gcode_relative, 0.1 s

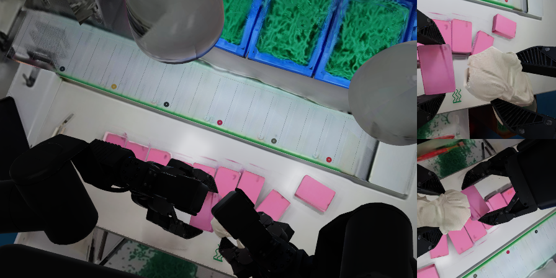R 226 -121 144, 19 34 -92, 87 -49 0, 46. L 241 -49 70, -2 -60 -80, -100 5 -1, 70. Camera 173 -80 998, 20 7 -98, 33 -94 0

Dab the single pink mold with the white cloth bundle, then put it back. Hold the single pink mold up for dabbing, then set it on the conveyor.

T1 G91 G1 X-0.1 Y4.4 Z-2.6 A0.2 B0.1 C0.6 S34.7
T2 G91 G1 X1.0 Y-1.6 Z0.6 A-0.6 B-0.3 C1.6 S29.5
